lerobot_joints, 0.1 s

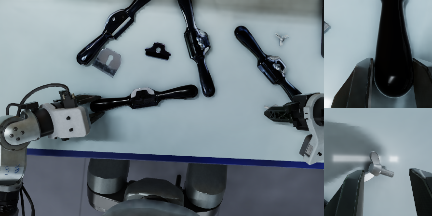R joints -82 -69 99 19 -85 -58 -35, 195 -199 27, -27 42 -87, -20 86 47, 30. L joints 19 39 9 -24 0 8 -68, 141 142 14, 23 -71 -67, -95 -32 1, 26. Camera 313 54 704, -22 -5 -97, 18 -98 1
{"right_j1.pos": -82.5, "right_j2.pos": -68.5, "right_j3.pos": 98.6, "right_j4.pos": 18.8, "right_j5.pos": -85.0, "right_j6.pos": -58.2, "right_j7.pos": -34.9, "right_grip.pos": 37, "left_j1.pos": 19.1, "left_j2.pos": 39.5, "left_j3.pos": 9.4, "left_j4.pos": -23.9, "left_j5.pos": -0.4, "left_j6.pos": 8.3, "left_j7.pos": -67.7, "left_grip.pos": 31}

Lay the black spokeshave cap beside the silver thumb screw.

{"right_j1.pos": -82.4, "right_j2.pos": -68.3, "right_j3.pos": 98.7, "right_j4.pos": 19.3, "right_j5.pos": -85.3, "right_j6.pos": -58.3, "right_j7.pos": -35.1, "right_grip.pos": 38, "left_j1.pos": 19.1, "left_j2.pos": 39.5, "left_j3.pos": 9.4, "left_j4.pos": -23.9, "left_j5.pos": -0.4, "left_j6.pos": 8.3, "left_j7.pos": -67.7, "left_grip.pos": 0}
